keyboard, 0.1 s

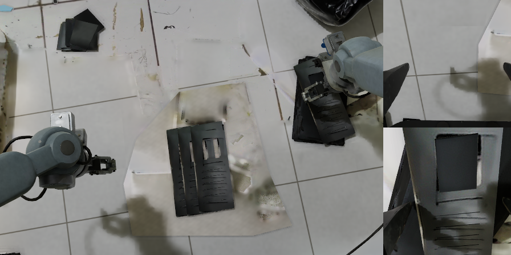R 351 1317 370, 0 100 0, 95 0 31, 100. L -239 1180 147, 0 100 0, 99 0 12, 101. Camera 1331, 0 98 21, 100 0 0

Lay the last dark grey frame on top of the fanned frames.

R> f2
